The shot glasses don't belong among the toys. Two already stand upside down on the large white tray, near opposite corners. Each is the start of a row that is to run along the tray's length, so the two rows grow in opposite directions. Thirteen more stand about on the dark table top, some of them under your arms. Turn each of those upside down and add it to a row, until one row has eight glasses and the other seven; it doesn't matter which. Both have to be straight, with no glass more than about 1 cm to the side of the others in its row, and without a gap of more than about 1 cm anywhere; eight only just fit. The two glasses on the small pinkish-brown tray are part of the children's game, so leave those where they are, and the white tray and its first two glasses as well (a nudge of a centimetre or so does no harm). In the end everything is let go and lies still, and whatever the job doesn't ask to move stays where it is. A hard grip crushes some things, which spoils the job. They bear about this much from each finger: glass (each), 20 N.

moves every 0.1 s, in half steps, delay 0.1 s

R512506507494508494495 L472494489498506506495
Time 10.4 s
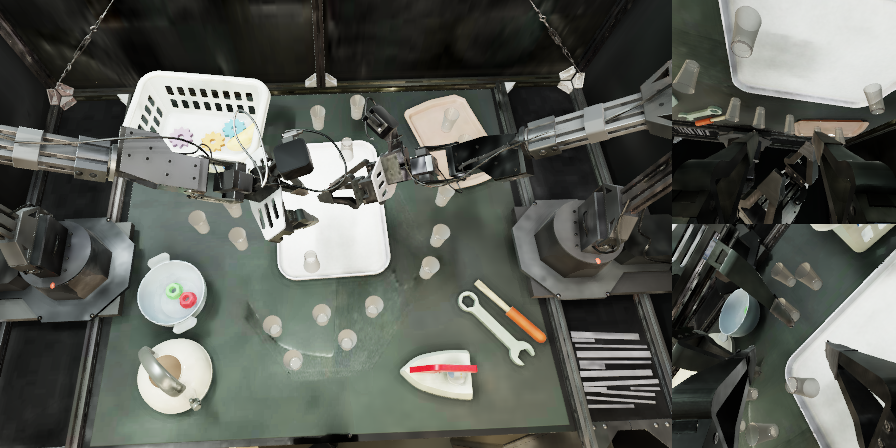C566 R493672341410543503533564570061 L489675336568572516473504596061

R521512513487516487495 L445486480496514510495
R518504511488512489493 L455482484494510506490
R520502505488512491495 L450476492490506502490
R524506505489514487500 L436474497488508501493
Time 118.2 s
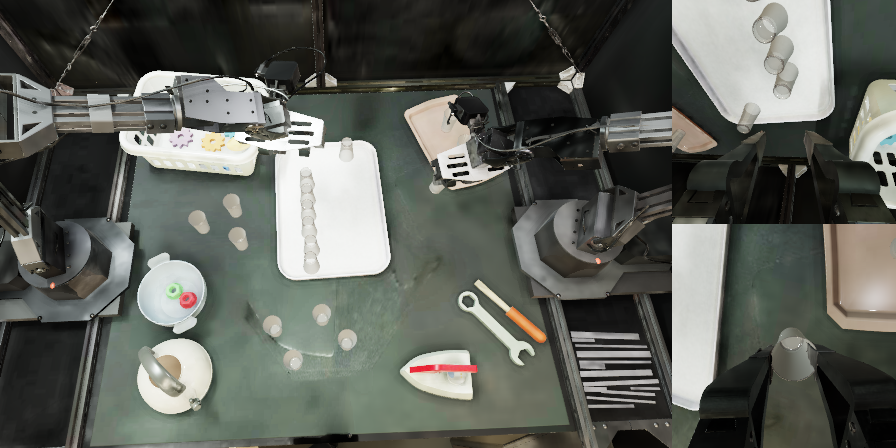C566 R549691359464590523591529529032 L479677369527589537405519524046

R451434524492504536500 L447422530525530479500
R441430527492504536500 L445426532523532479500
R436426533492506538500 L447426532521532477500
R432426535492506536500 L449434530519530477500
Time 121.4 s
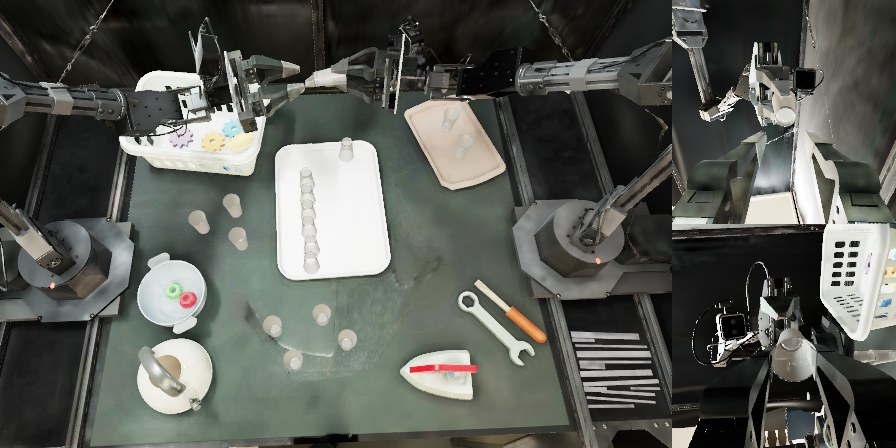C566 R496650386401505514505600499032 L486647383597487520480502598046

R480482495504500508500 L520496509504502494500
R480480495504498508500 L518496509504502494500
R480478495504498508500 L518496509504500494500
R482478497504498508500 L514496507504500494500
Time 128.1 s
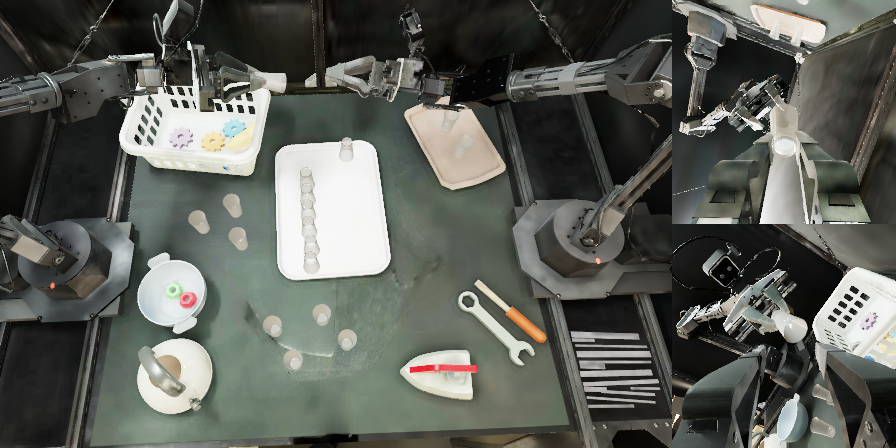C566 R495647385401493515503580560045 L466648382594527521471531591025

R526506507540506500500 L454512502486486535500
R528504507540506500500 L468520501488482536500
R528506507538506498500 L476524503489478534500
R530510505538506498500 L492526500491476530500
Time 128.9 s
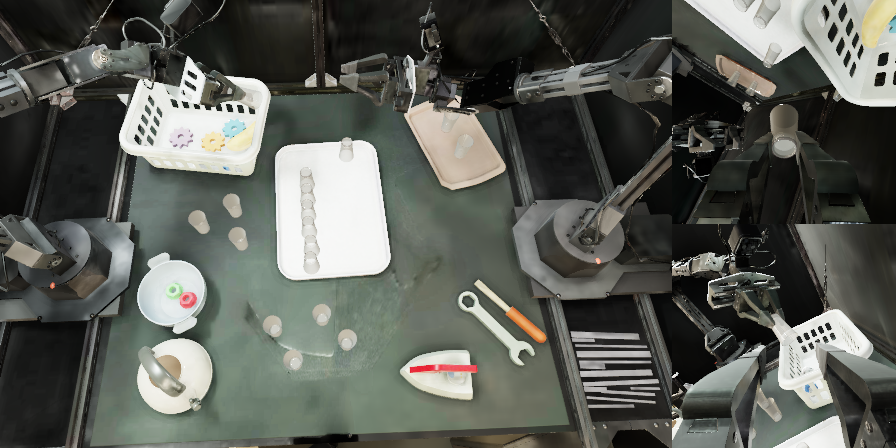C566 R501647385402486512506536593045 L459656381570563535435536567025

R526508499538506498500 L522538503495480524500
R524506497538504498500 L530542501493478524500
R522504497538504500500 L534544500493478524500
R538506492530504499500 L540546500491476524500
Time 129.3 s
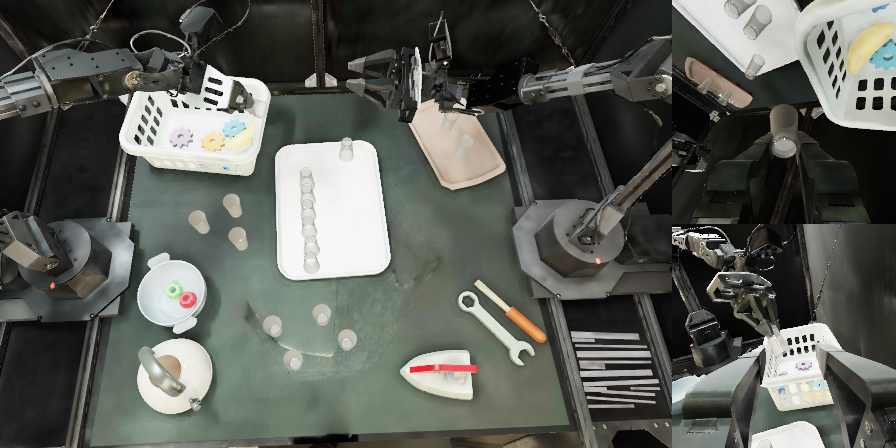C566 R504646384402483510508509599045 L462663381554574540419532550025

R553508484522504499500 L544548498489476524500
R544506490510504498500 L550546496487476523500
R526508497 L552548496485476525500
R514510501 L552552496483476525500
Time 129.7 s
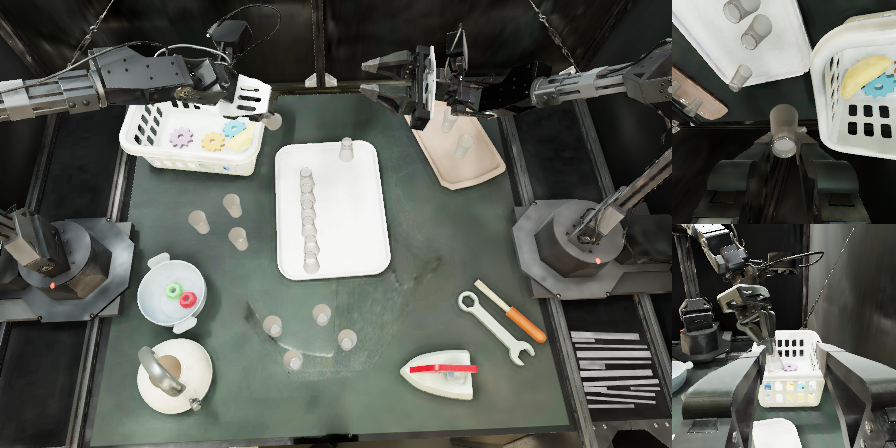C566 R509646382402482509509497600045 L469670381536584540408525529025

R510512502494502498500 L554550494483476523500
R510510502494502498500 L552554494481476521500
R510510502 L548550494481478521500
R508508502 L534538494485486515500
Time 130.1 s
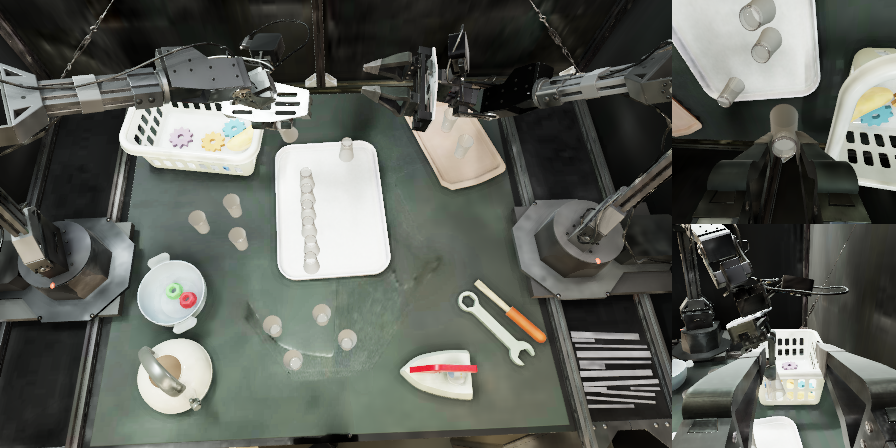C566 R510647382402482509510497599045 L477679380517593533402515510025

R504506504 L528532493485488513500
L524530493485488513500
L524530495487488511500
L518522495492492508500
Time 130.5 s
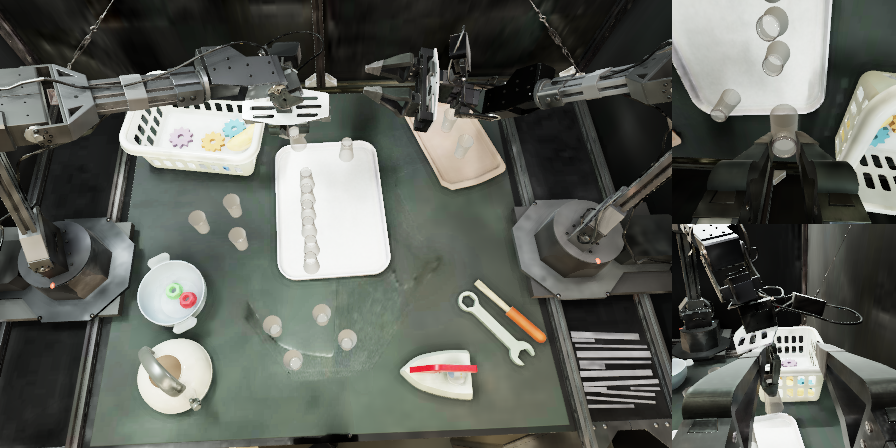C566 R510647382402483510510499599045 L480684380507597525400508499025

L512520497494496508500
L510518498494498508500
L510518500494496506500
L510516498494496506500
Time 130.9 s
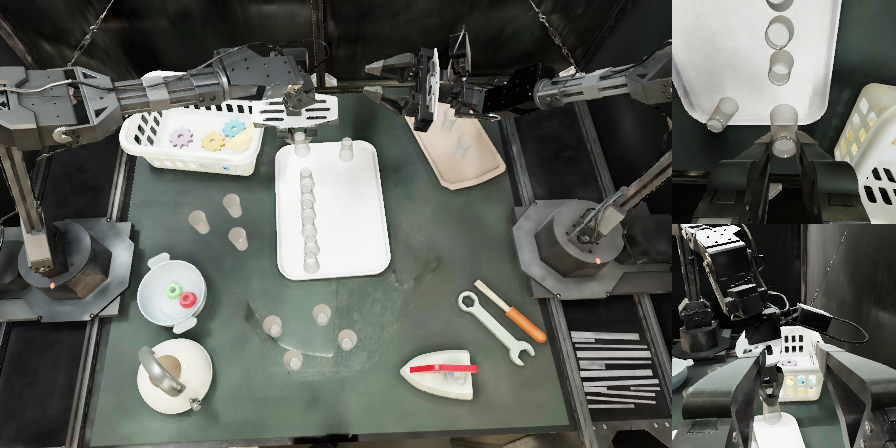C566 R511647382402483510510499599045 L482687379502598520400503496025

L506518500496496506500
L504518502496496506500
L504510504
L504506504
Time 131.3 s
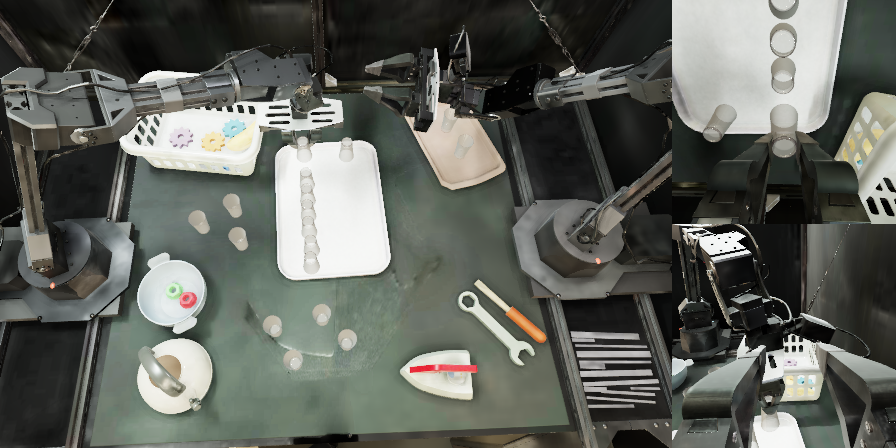C566 R511647382402483510510499599045 L483690378499599517400500493025

L502502504
L502502504
hold
L502502504
hold
L500500504
hold
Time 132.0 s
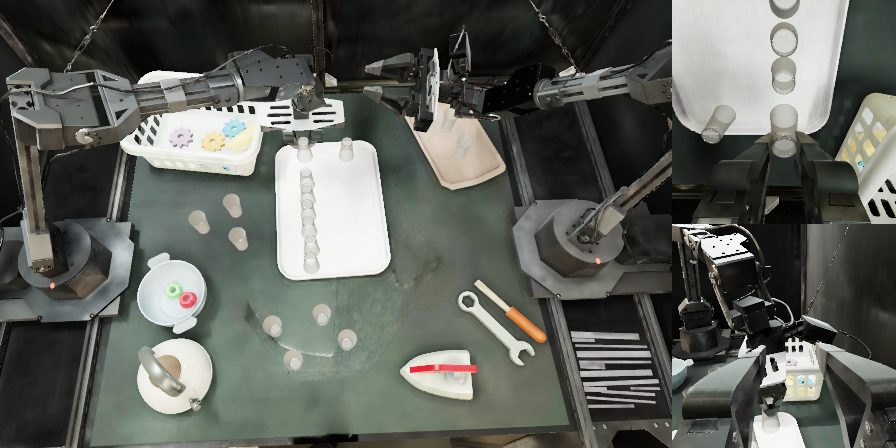C566 R511647382402483510510499599045 L483690379499599517400500493025

hold
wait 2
L500520500
L500536500
L500546498
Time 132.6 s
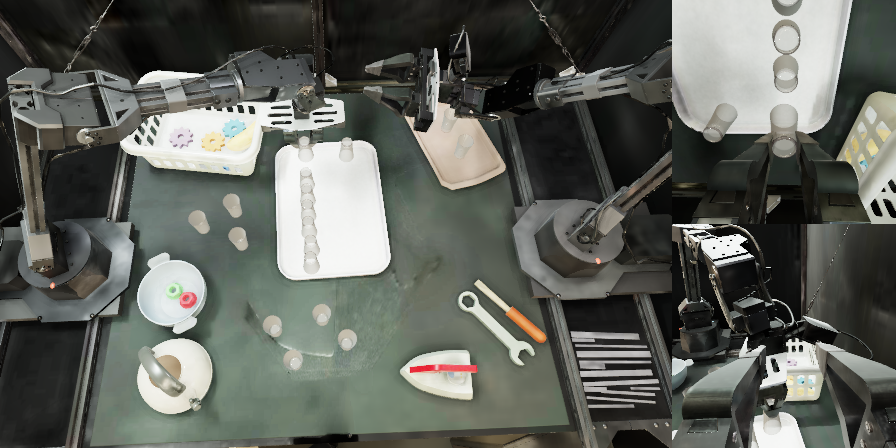C566 R511647382402483510510499599045 L484692379500598518400501493025

L496538498
L496530498
L496528498
L494528498
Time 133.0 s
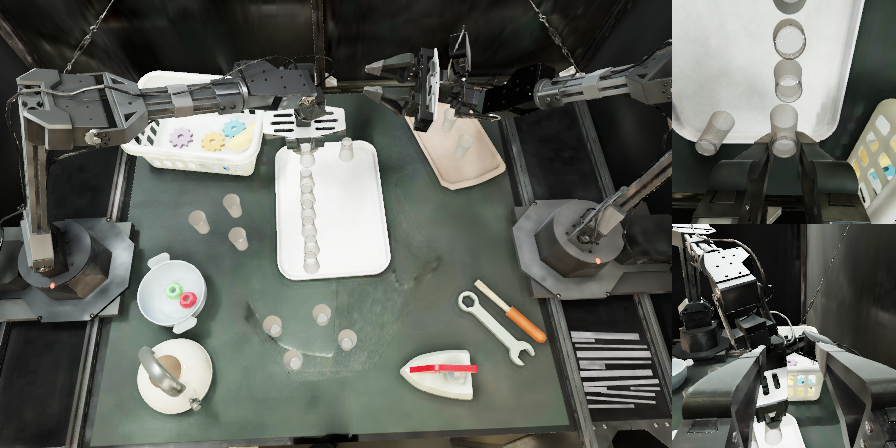C566 R511647382402483510510499599045 L484697379500598518400501493025

L494526496
L492518498
L494516496
L494516496
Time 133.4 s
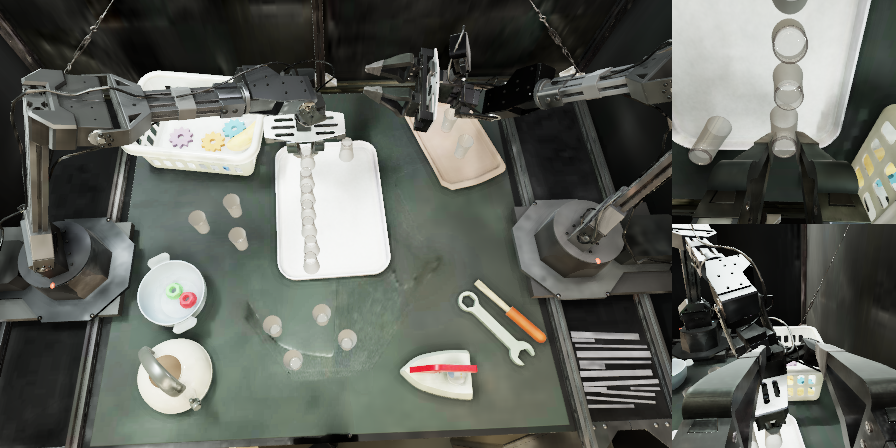C566 R511647382402483510510499599045 L484700379500598518400501493025

L494516494
L494514492
L496510490
L497512488
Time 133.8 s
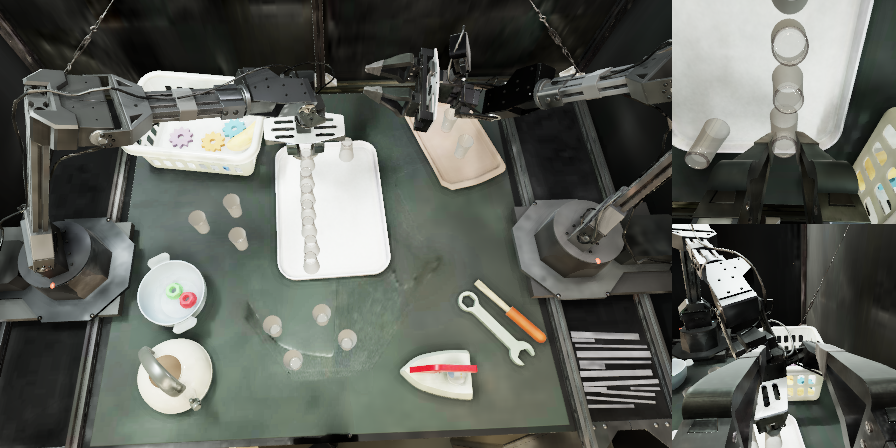C566 R511647382402483510510499599045 L484701379500598518400501492025

L497510488
L496508490
L496506490
L496508490
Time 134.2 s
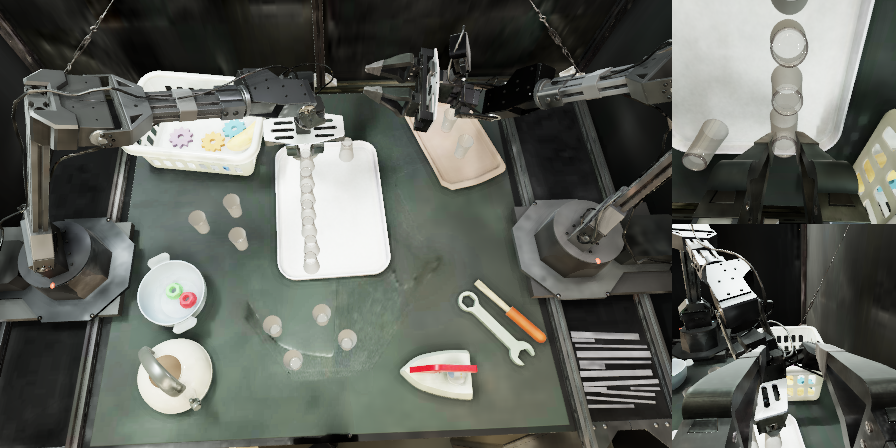C566 R511647382402483510510499599045 L483701379499598518400501492025

L496506490
L498504492
L500504494
hold
hold
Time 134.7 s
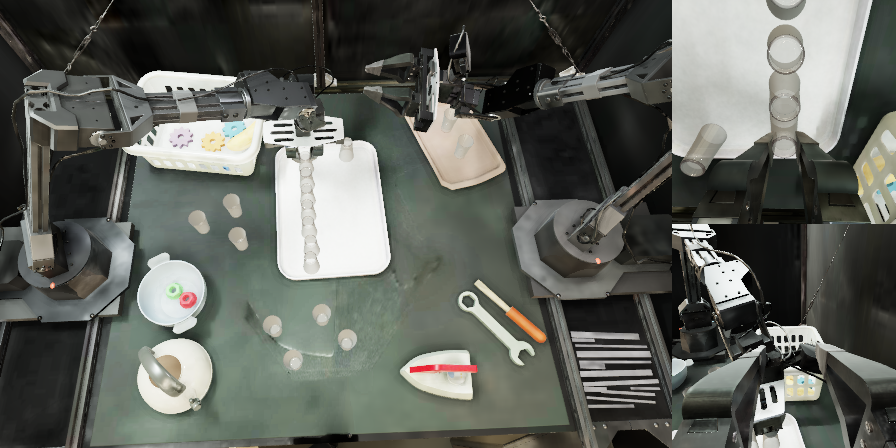C566 R511647382402483510510499599045 L483702378499598517400500493025

hold
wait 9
L500498500500500500521
L500498500500500498521
L500466496500502500512
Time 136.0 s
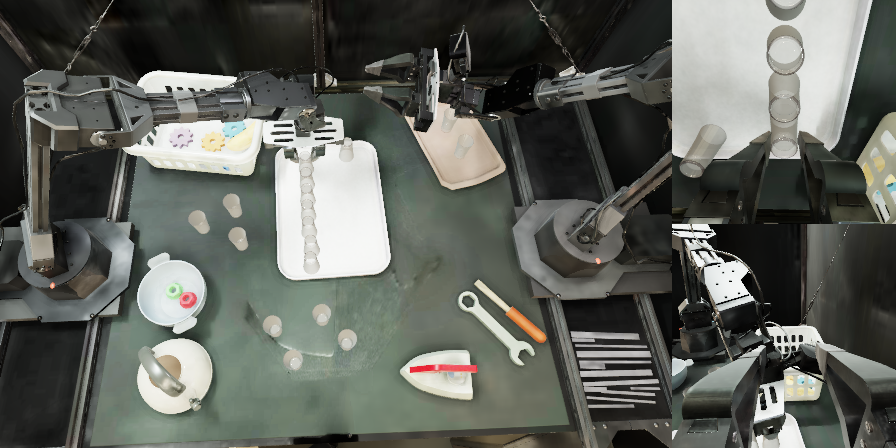C566 R511647382402483510510499599045 L483702378499598517400500493044

L500432494
L504410460506516494500
L509402428512530491500
L510424412512532491500
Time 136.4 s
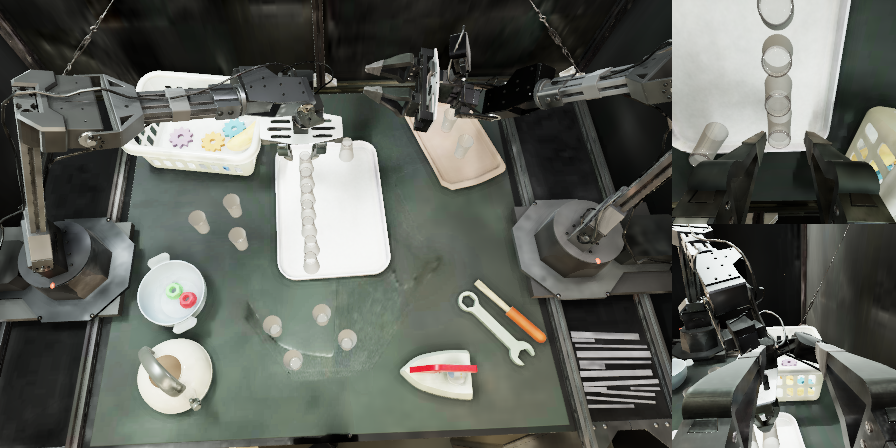C566 R511647382402483510510499599045 L483693372500598519400500500045

L504452410510528492500
L499466422508524494500
L499472424508520494500
L499478424508516494500
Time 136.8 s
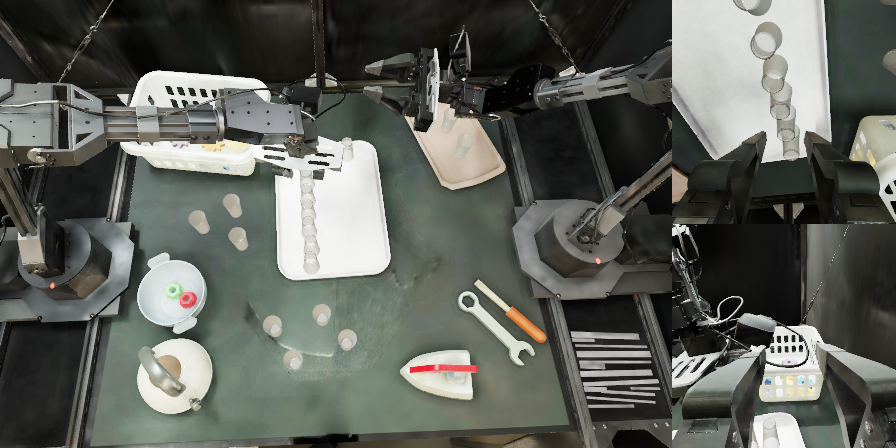C566 R511647382402483510510499599045 L483688356505597524401501516045

L500482418506516494500
L500484448504510494500
L500486448504510494500
L500486444506512494500
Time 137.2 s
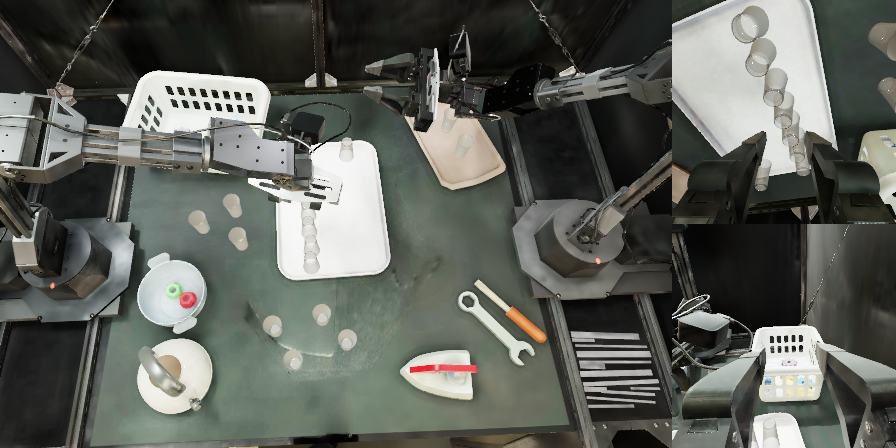C566 R511647382402483510510499599045 L483687344509596526403502524045

L501486426506514494500
L500488444504510496500
L498488448504510496500
L498488444506512496500
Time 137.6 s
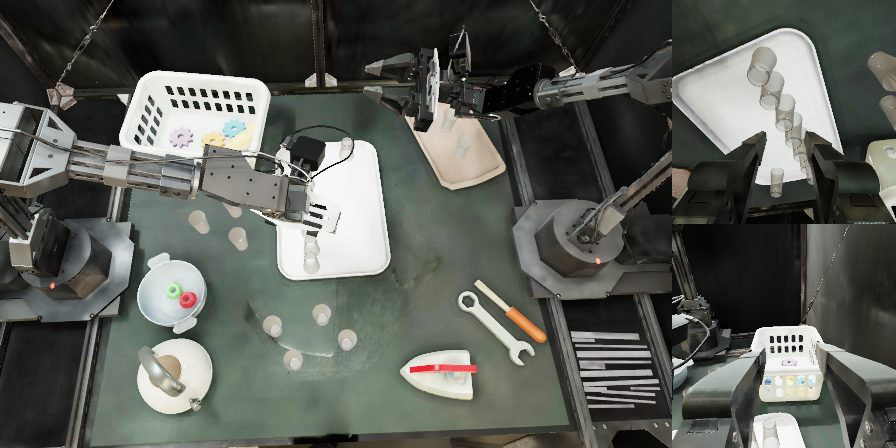C566 R511647382402483510510499599045 L483687333512595528405502531045

L499488426506514496500
L502488444504512496500
L500490448504510496500
L498490444504510496500
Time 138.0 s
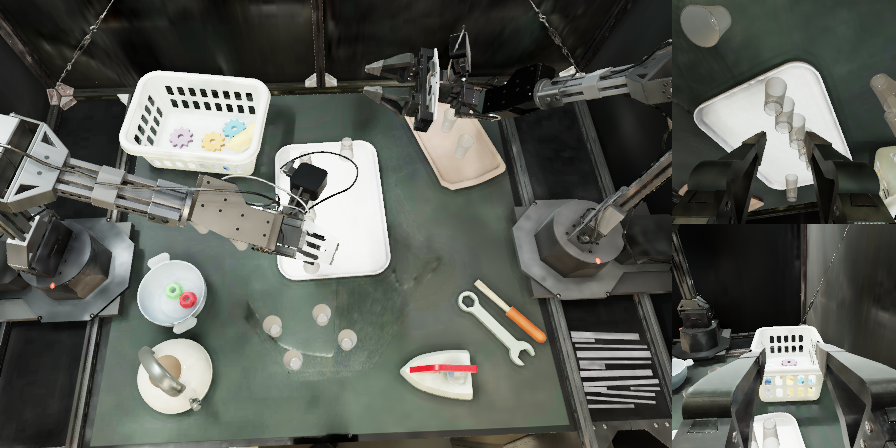C566 R511647382402483510510499599045 L484686322515594530408502539045

L499490426504514496500
L498492446504512496500
L498494448504512496500
L500496444506512496500
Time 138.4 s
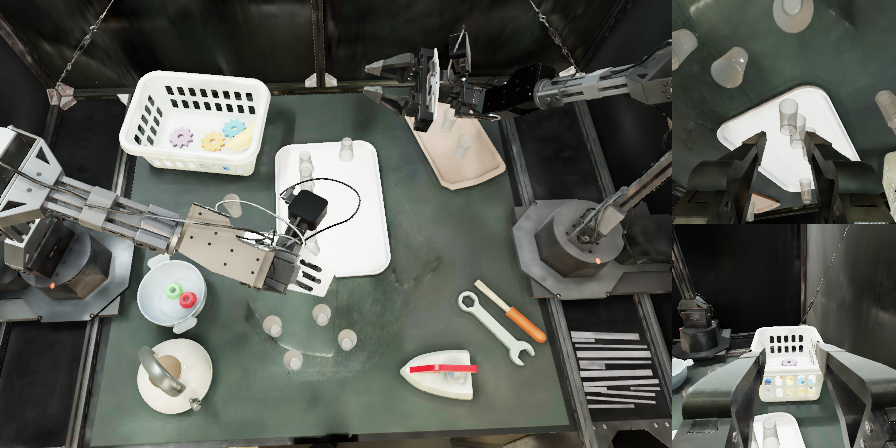C566 R511647382402483510510499599045 L483686311519593531411503546045

L501498426506516496500
L500500444504512498500
L504502448506514498500
L508506450506514496500
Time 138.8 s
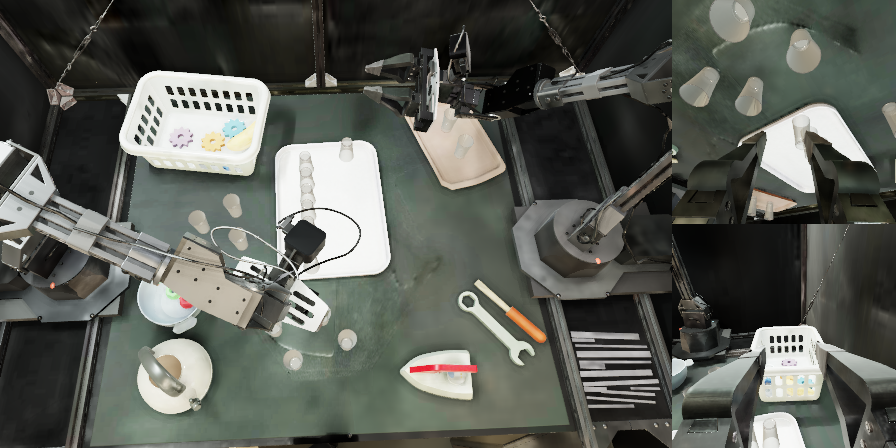C566 R511647382402483510510499599045 L482686300522592532416502554045

L506508444506516496500
L506504446506516496500
L507500468504510498500
L509506478502506498500
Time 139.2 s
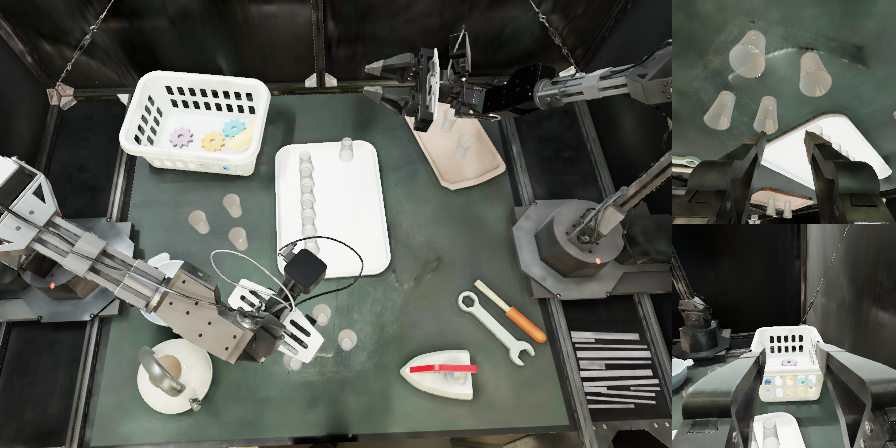C566 R511647382402483510510499599045 L482688291526591533421501562045

L509508484502506496500
L507512486502508496500
L505512486504508498500
L501514488504506500500
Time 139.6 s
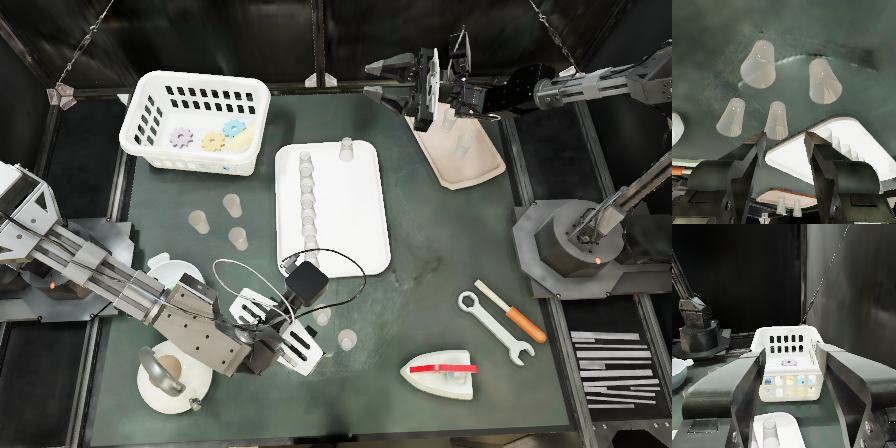C566 R511647382402483510510499599045 L483689288529590532424501565045

L500516490504504500500
L502514492502504498500
L500512492502504498500
L500510496
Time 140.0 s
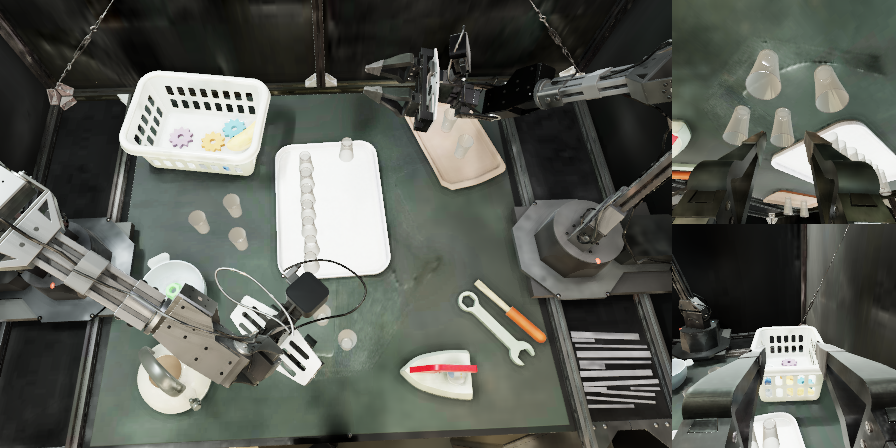C566 R511647382402483510510499599045 L483692286531589532426501567045

L500506500
L500504504
L500504504
L500504504
L500504504
L500502504
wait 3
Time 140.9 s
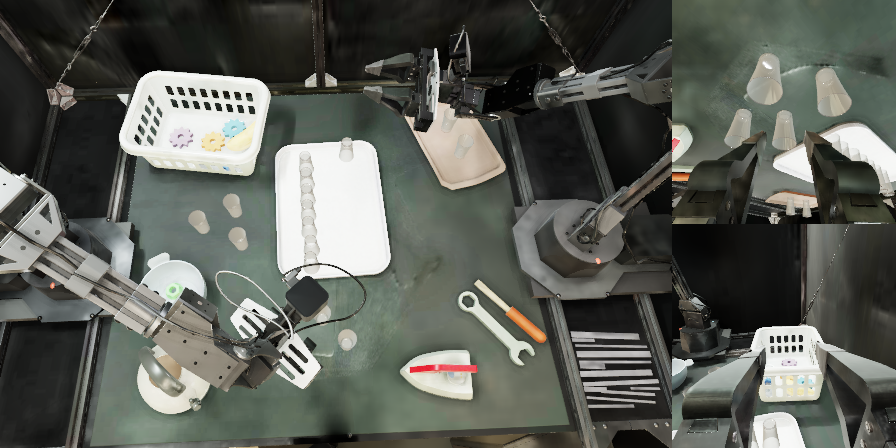C566 R511647382402483510510499599045 L483692286531589533426501567045

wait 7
L517518517
L531532529
L534536538
L532530537
L527524529
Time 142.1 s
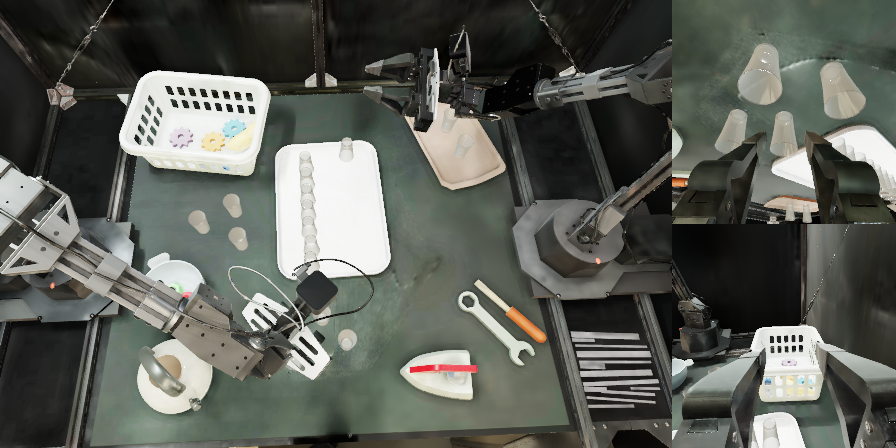C566 R511647382402483510510499599045 L488699291531589533426501567045

L525520523
L523512519
L521506515
L519504513
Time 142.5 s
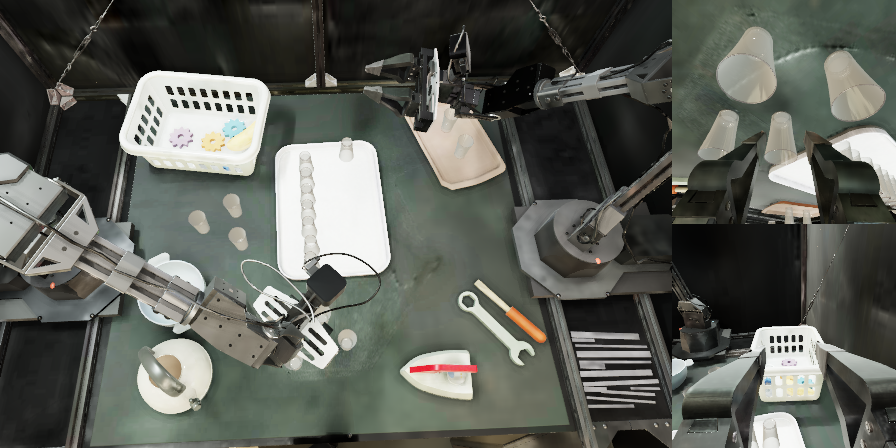C566 R511647382402483510510499599045 L490703294530589533426500567045

L520502509
L519502513
L520502511
L518500509
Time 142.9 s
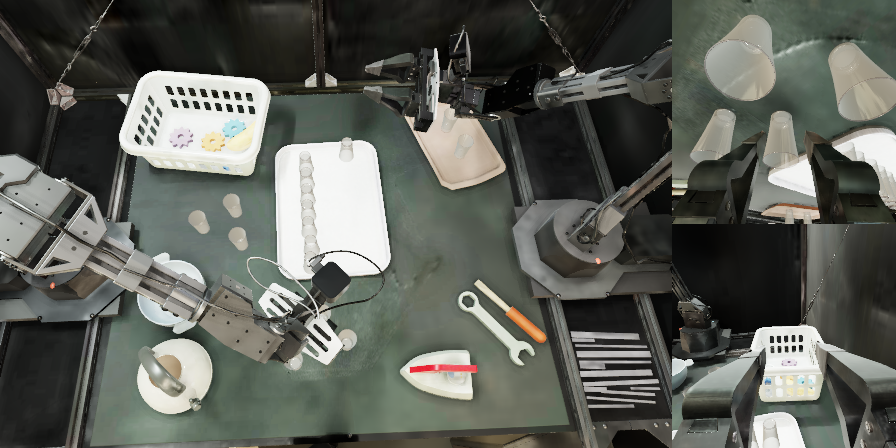C566 R511647382402483510510499599045 L492704296530589533426500567045

L514496505
L510494502
L510490502
L510492502
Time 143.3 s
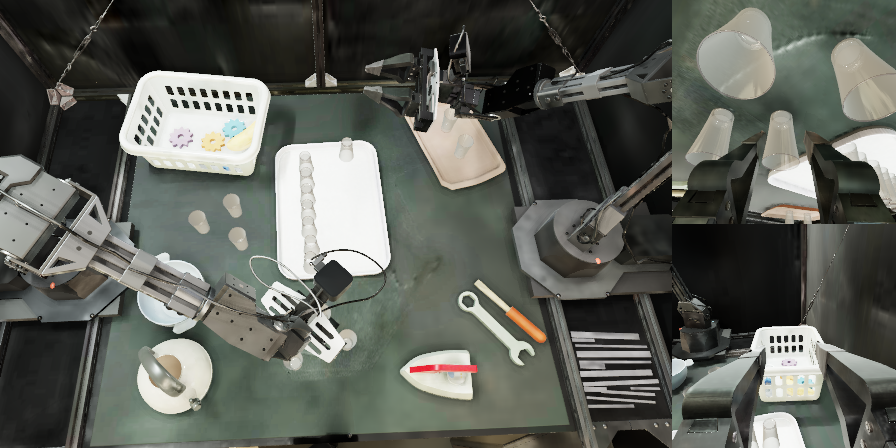C566 R511647382402483510510499599045 L492705296530589533426500567045

L508494502
L504496500
L502496500
hold
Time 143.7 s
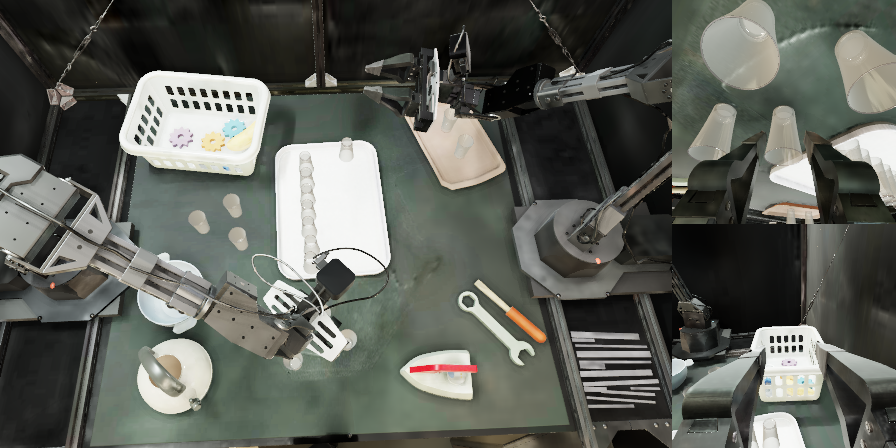C566 R511647382402483510510499599045 L493704296531589533426500567045

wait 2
L500500500500500500495
L502498500500500500495
L502498500500500500490
L500500500500500500490
L498502500500500500490
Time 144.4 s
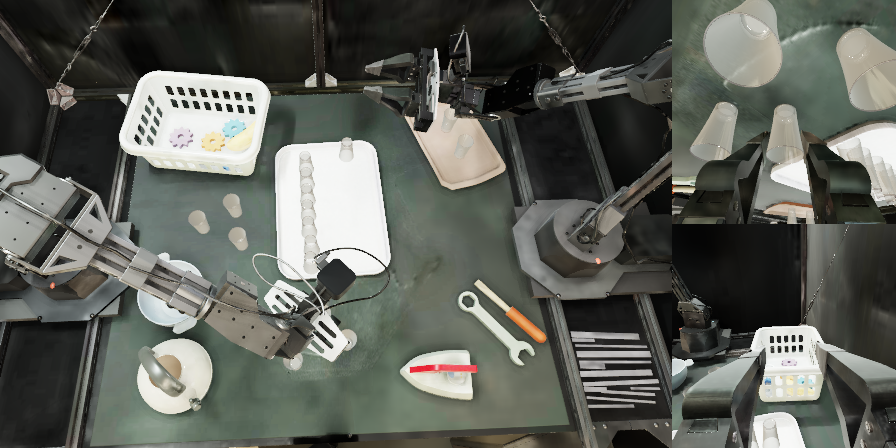C566 R511647382402483510510499599045 L493704296531589533426501568033

L498502500500500502490
L498502500500500502490
L498500500500500500495
L500502500500500500495
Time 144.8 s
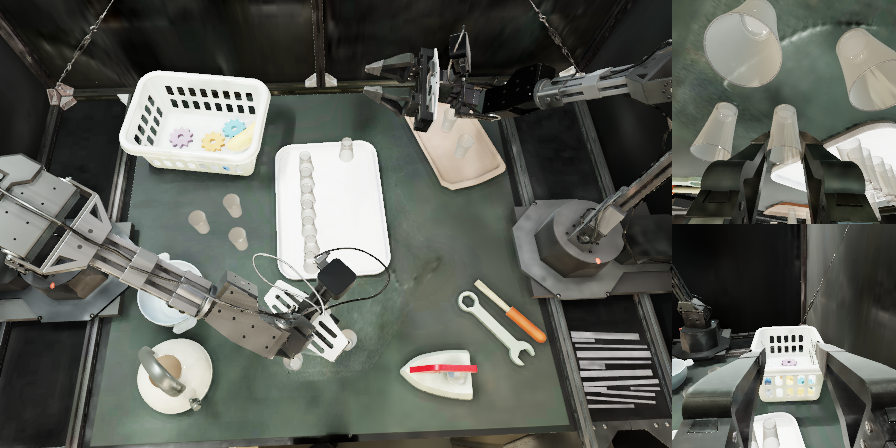C566 R511647382402483510510499599045 L493704296531589533426501568032

L500500500500500500495
L498502502500500500505
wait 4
L492470508
L481444513
L483440511
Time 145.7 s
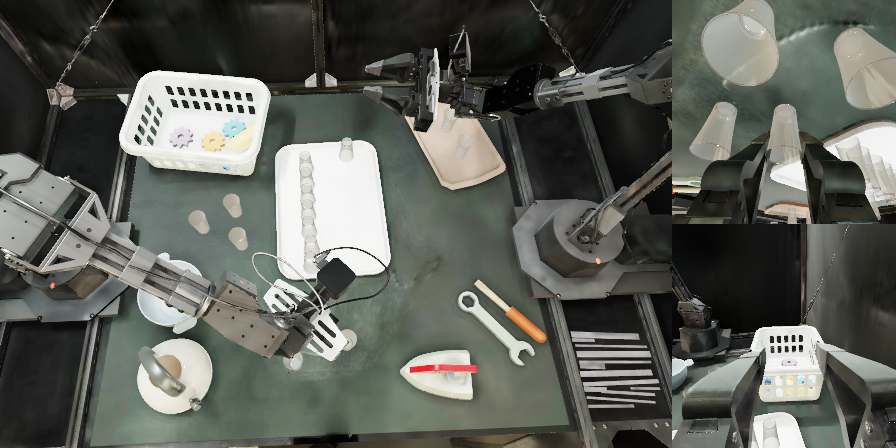C566 R511647382402483510510499599045 L492701297531589533427500568032

L477436519498498496500
L467436527496498496500
L460430534496498494500
L471448525498498494500
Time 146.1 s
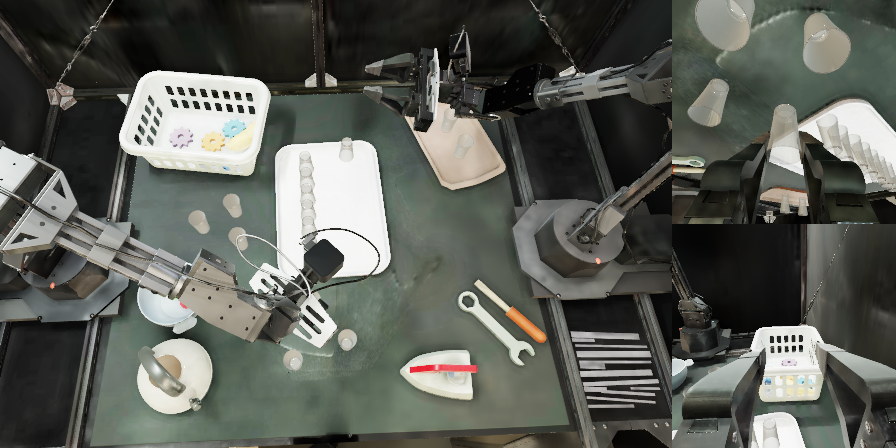C566 R511647382402483510510499599045 L488690301532589532426503567032

L467456527495496488500
L462452534491494482500
L460444544489492475500
L473458533493494482500
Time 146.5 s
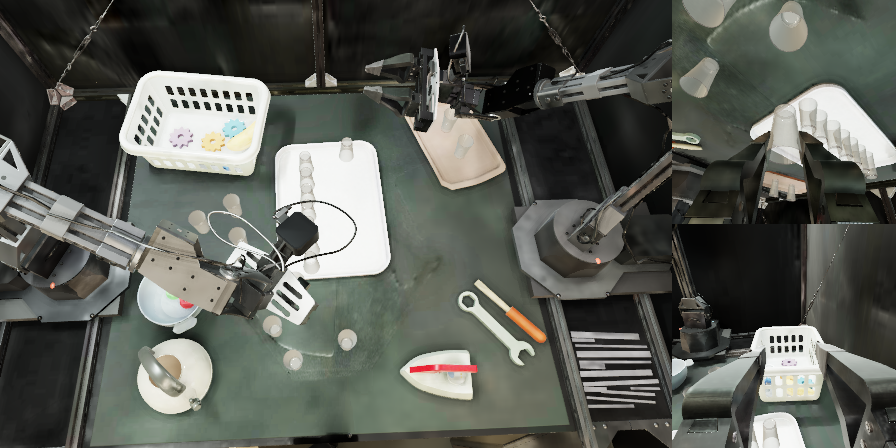C566 R511647382402483510510499599045 L481682307540587530424513564032

L471464533493496484500
L466462541493496482500
L462454550489492477500
L472470539493494486500
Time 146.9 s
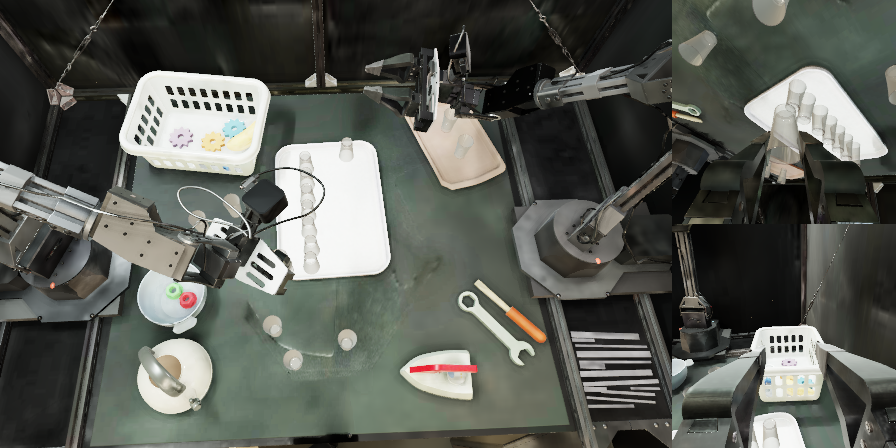C566 R511647382402483510510499599045 L476674315549583527424525560032

L476472541493494486500
L474468545493496484500
L469460557491494482500
L478474541495496488500
